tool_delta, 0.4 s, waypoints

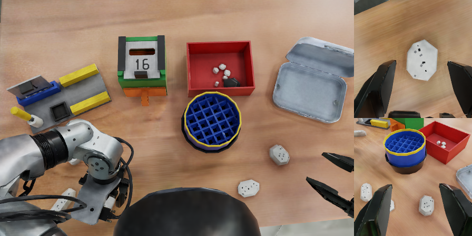R 251 532 45, -72 40 56, 64 9 76, 49. L -155 670 -6, -18 87 -45, -94 -2 33, 57. Camera 689, 0 97 25, 100 0 0

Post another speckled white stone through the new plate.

R500500500500500500501 L492501513500499500501
